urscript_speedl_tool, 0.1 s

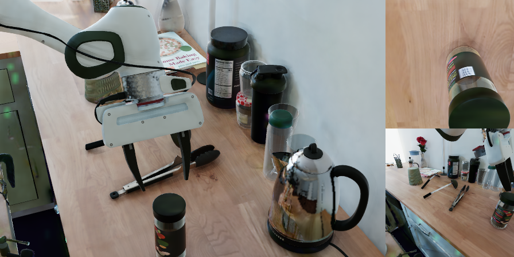R -59 679 780, 19 87 -46, 94 -2 35, 86. Camera 893, 0 58 81, 100 0 0

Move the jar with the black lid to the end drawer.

speedl(in_tool([0.002, 0.005, -0.003, 0.00, 0.00, 0.00]), a=5)
rq_move(0)
